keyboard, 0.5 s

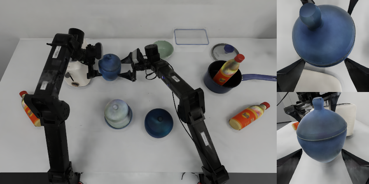R -99 664 467, -98 21 -3, 0 13 99, 88. L -201 640 461, 39 90 20, 10 18 -98, 88. Camera 758, -1 90 44, 100 1 0

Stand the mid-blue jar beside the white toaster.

R> a3 f16 w1 L> a3 f17 w1
